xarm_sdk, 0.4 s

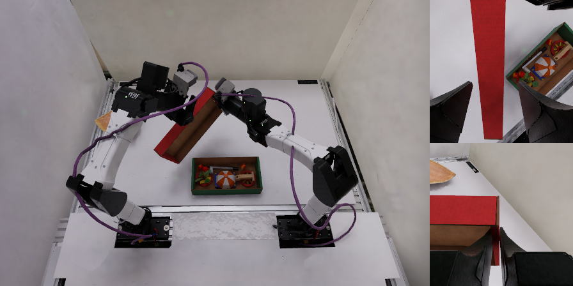R 416 27 273, 69 72 -4, 68 -63 37, 9. L 318 130 297, 52 -51 -69, -68 -73 3, 66. Camera -181 18 937, 51 1 -86, 0 -100 -1
right.set_servo_cartesian([416.3, 27.3, 273.1, 96.6, -68.4, 130.1])
right.set_gripper_position(83)
left.set_servo_cartesian([318.3, 129.8, 296.5, 177.8, -46.3, -41.5])
left.set_gripper_position(640)

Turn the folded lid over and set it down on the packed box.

right.set_servo_cartesian([416.3, 27.3, 273.1, 96.8, -68.4, 129.9])
right.set_gripper_position(0)
left.set_servo_cartesian([333.0, 125.9, 283.0, 178.6, -48.3, -43.3])
left.set_gripper_position(581)
